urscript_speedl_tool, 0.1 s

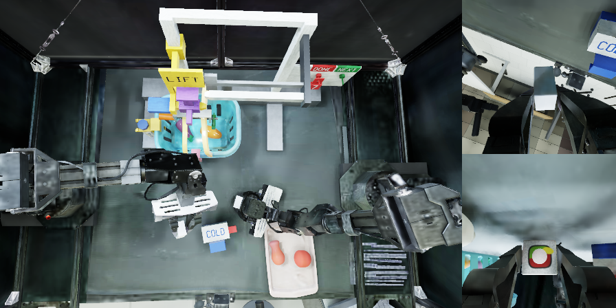R 59 877 -29, -75 61 25, -30 2 -95, 36. L -102 727 -88, -20 73 -65, 91 39 16, 20. Camera 899, 3 99 14, 100 -3 0

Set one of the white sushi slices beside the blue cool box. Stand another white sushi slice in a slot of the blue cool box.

speedl(in_tool([0.000, 0.000, 0.000, 0.00, 0.00, 0.00]), a=5) # right
rq_move(255) # right
speedl(in_tool([0.003, 0.001, -0.002, 0.00, 0.00, 0.00]), a=5) # left
rq_move(255) # left
